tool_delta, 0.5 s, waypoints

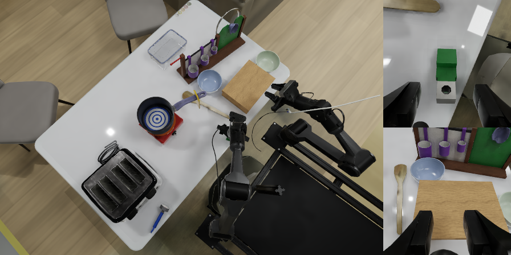R 346 910 399, -60 54 59, 66 -8 74, 29. L 199 1102 244, 6 99 13, 91 0 -41, 54. Camera 1154, 0 97 25, 100 0 0

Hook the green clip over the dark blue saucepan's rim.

R501501500500500500501 L499500508500499499501
